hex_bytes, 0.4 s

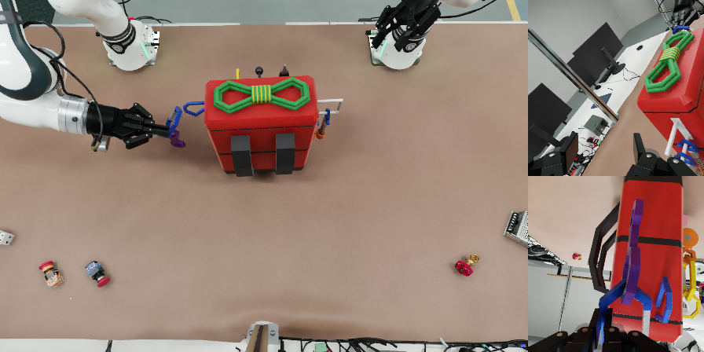R -270 718 379, 93 36 -2, -2 12 99, 8. L 270 577 520, -58 33 -74, -48 59 64, 62. Camera 1039, -2 94 33, 100 2 0

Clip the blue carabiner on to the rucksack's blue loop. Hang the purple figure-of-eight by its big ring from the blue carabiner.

91084B9867A7872884FF98058068068008008004E1
